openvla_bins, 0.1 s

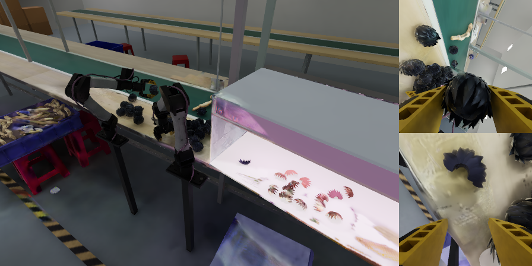R -209 20 1326, -3 62 78, 80 -46 39, 67. L -291 -276 1382, 89 9 44, 15 -98 -10, 62. Camera 825, 0 -80 -60

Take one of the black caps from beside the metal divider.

127 129 128 124 138 137 209 128 128 128 128 128 128 137
